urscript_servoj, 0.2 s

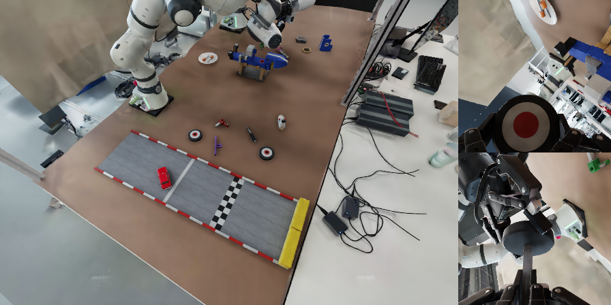R joints 12 40 36 -96 71 113 -9, 345 118 304, -59 80 -11, -33 -36 -87, 13. L joints 10 21 -27 -123 -60 88 -81, 345 169 278, -62 -77 -15, 64 -39 -67, 77. Camera 846 -1128 869, -28 48 -83, 87 49 -2
servoj([0.2164, 0.6978, 0.6240, -1.6795, 1.2461, 1.9643, -0.1541]) # right
rq_move(217) # right
servoj([0.1698, 0.3629, -0.4720, -2.1443, -1.0484, 1.5375, -1.4093]) # left
rq_move(33) # left

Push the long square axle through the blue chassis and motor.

servoj([0.2136, 0.6927, 0.6246, -1.6897, 1.2549, 1.9713, -0.1605]) # right
rq_move(175) # right
servoj([0.1725, 0.3674, -0.4726, -2.1409, -1.0466, 1.5342, -1.4099]) # left
rq_move(147) # left
